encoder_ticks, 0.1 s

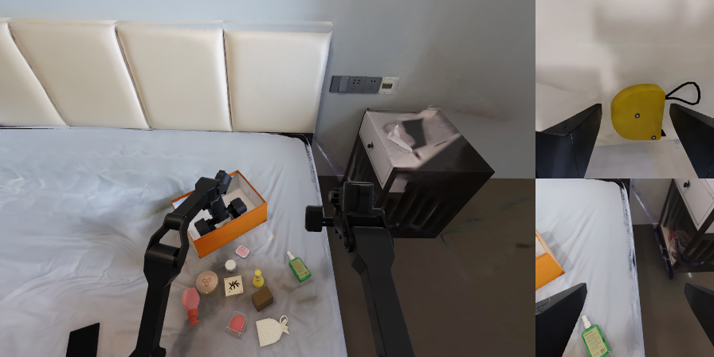R joints -1 71 73 -43 1 0, 355 -243 280, 76 -4 -65, -5 -100 2, 86. L joints -13 139 119 -65 4 -48, 475 108 28, 7 -10 -99, 57 -81 12, 58. Camera -62 -58 841, 70 1 -71, 2 -100 0
2034,2852,2882,1553,2064,2050,86,1903,3624,3402,1307,2099,1497,58

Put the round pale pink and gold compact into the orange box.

2034,2852,2882,1553,2064,2050,86,1917,3554,3398,1260,2094,1532,59
